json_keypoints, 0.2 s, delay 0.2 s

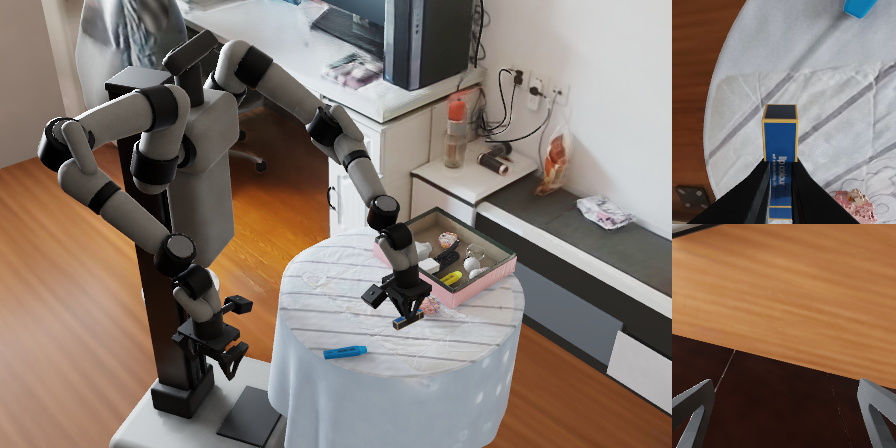R 247 -453 179, -1 0 -100, 98 -22 -1, 89. L 540 -93 96, 13 -9 -99, -81 57 -16, 12. Camera 846 -1387 1249, -29 77 -56, 94 35 0
{"right": {"points": [249.0, -452.6, 299.2, 194.1, -440.8, 179.8, 300.7, -464.7, 178.5]}, "left": {"points": [524.8, -81.5, 214.2, 527.1, -83.4, 93.2, 553.0, -101.6, 98.2]}}

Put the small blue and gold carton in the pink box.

{"right": {"points": [249.3, -452.7, 299.2, 194.1, -440.9, 180.0, 300.7, -464.8, 178.4]}, "left": {"points": [524.6, -79.5, 215.2, 527.2, -81.9, 94.4, 550.5, -98.2, 98.6]}}
